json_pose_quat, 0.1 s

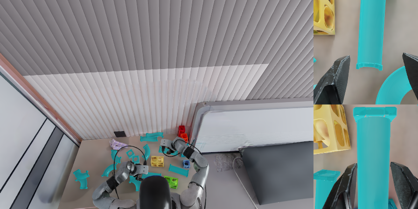R 341 -100 100, 12 38 -92, 95 -31 -1, 38. L 212 82 69, -7 -49 -87, -99 17 -1, 59. Camera -47 -11 1051, 66 -4 -75, -10 -99 -3
{"right": {"position": [0.341, -0.100, 0.100], "rotation": [0.122, -0.794, -0.574, -0.161], "gripper": 0.038}, "left": {"position": [0.212, 0.082, 0.069], "rotation": [0.192, 0.622, -0.739, 0.170], "gripper": 0.059}}

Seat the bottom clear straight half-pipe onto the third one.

{"right": {"position": [0.337, -0.096, 0.116], "rotation": [0.129, -0.792, -0.572, -0.172], "gripper": 0.000}, "left": {"position": [0.212, 0.085, 0.074], "rotation": [0.201, 0.623, -0.733, 0.185], "gripper": 0.060}}
